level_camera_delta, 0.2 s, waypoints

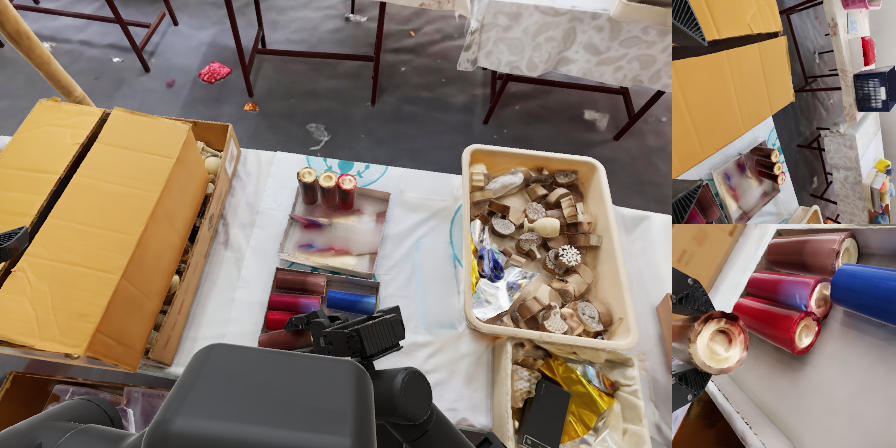R -83 817 142, -60 79 13, 22 32 -92, 43. L -443 478 262, 46 58 67, 83 -1 -56, 108. Camera 923, 0 89 45, 100 0 0

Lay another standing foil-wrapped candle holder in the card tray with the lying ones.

R496501497488512505484
